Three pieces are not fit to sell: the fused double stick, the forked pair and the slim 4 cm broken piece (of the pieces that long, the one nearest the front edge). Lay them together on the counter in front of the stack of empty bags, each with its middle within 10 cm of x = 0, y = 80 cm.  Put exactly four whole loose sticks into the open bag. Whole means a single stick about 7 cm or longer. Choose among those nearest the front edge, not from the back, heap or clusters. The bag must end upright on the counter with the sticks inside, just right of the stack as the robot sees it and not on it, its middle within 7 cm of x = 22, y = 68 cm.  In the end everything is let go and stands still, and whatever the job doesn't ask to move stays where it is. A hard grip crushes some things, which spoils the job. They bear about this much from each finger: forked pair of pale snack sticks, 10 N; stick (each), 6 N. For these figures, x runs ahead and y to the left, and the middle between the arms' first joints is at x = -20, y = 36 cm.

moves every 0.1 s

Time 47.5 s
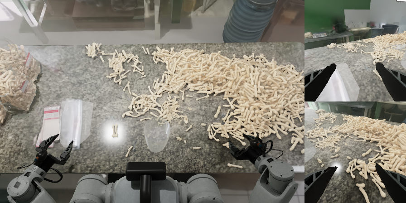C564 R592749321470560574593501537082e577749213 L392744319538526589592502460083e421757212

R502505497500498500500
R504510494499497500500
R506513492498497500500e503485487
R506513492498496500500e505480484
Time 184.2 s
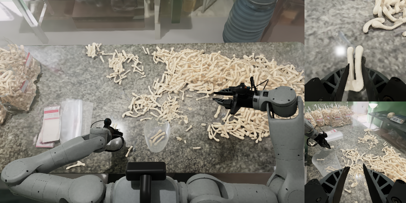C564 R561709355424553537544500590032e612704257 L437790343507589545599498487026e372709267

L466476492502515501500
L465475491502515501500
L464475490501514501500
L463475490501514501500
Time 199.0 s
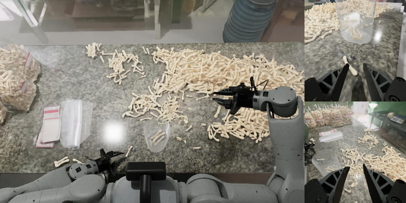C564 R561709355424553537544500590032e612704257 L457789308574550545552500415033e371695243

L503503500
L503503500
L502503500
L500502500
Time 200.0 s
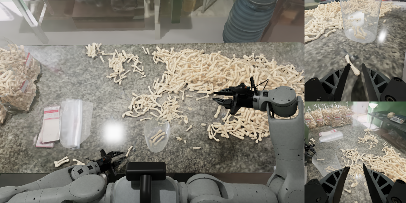C564 R561709355424553537544500590032e612704257 L457791310569550552560501420025e370697245

L505506498499482498494
L505506498499483498500
L506504496499490499500
L506502497500494499500
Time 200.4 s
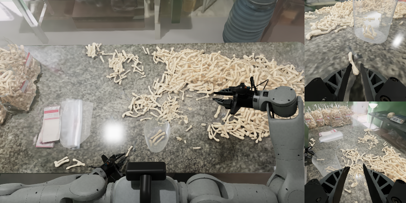C564 R561709355424553537544500590032e612704257 L458793310557550565575501434022e370702249

L503504500500493499500
L504504499499493499500
L503504499499494499500
L503503499500495499500
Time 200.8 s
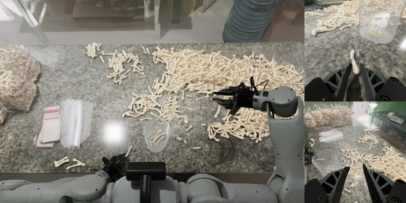C564 R561709355424553537544500590032e612704257 L458795310550550571582500442022e370706253

L503502499500496499500
L503503499
L501503500
L500504500
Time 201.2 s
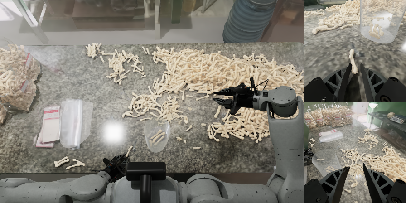C564 R561709355424553537544500590032e612704257 L459796310549550572583500444022e370709255

L500504500
L500504500500499500500
L500504500
L501504500
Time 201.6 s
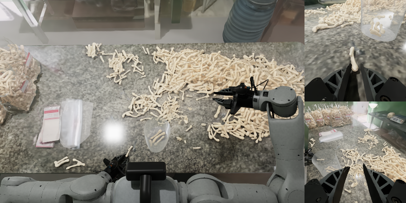C564 R561709355424553537544500590032e612704257 L459798310548550572583500445022e370710256

L501503500500499500500
L500503500
L501502499500500500490
L500501500500500500490
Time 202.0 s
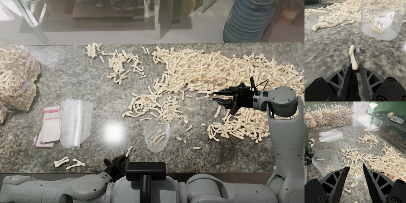C564 R561709355424553537544500590032e612704257 L459799310547550573584500445016e370712257

L500500500500500499494
hold
hold
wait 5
L500500500500500500508
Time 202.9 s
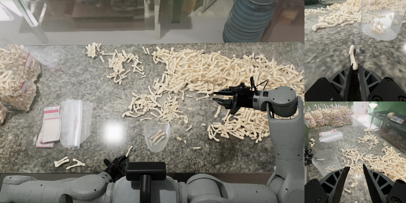C564 R561709355424553537544500590032e612704257 L459799310548549573584500445014e370712257

L500500500500500500508
L500500500500500500505
hold
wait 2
L500500500500500500491
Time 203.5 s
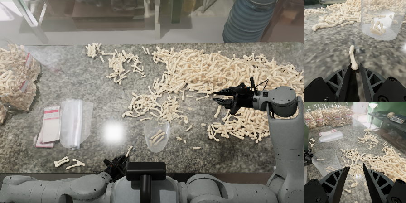C564 R561709355424553537544500590032e612704257 L459799310548549573584500445018e370712257

L500500500500500500491
L500500500500500500495
hold
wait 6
L500489500500503500500
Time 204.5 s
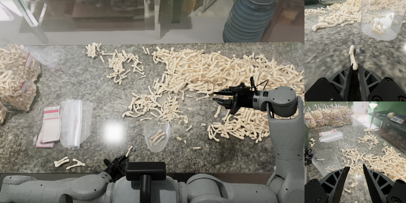C564 R561709355424553537544500590032e612704257 L459799309549550572583499444013e370710256

L501477500500505500500
L498478504501510501500
L498484504501516501500
L495485506502517502500
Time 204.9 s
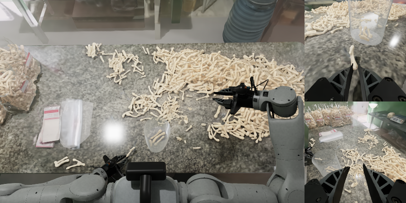C564 R561709355424553537544500590032e612704257 L461791308562550560570498429013e370700248

L495484506502517502500
L497479507501517502500
L499474508501517502500
L502466509502517502500
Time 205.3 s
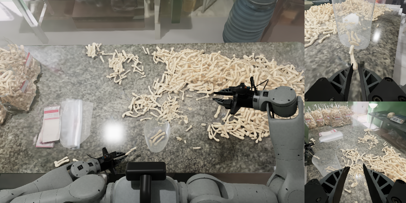C564 R561709355424553537544500590032e612704257 L461783308576552540548498413013e371693241

L503461509502517502500
L504459509502517502500e502492496
L505460509502518502500e500496503
L506462506501518503500
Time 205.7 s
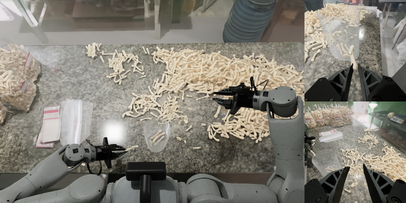C564 R561709355424553537544500590032e612704257 L463767309582554519523498403013e372692241

L506461508502518503500
L512458513503518504500
L517457516502517506500
L528457521503515508500
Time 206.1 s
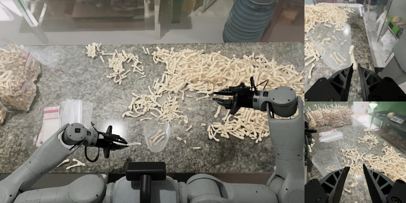C564 R561709355424553537544500590032e612704257 L468751313579561497499497400013e370699251

L536458526504512509500
L530470518504508506500
L520482512504504503500
L512491509502501503500
